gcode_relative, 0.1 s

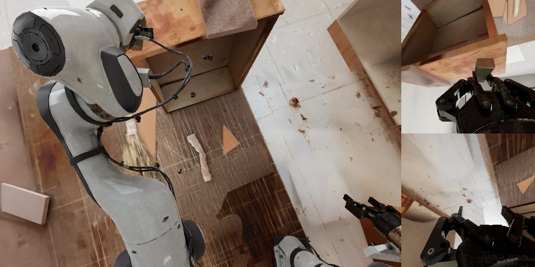R 345 -369 398, 48 -1 -88, 1 100 -1, 87. L 762 439 657, 69 2 -72, -2 100 0, 29. Camera 404 225 1095, 18 2 -98, 10 -100 0

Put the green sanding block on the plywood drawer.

T2 G91 G1 X8.6 Y1.6 Z-8.3 A0.1 B-0.5 C0.4 S0.6
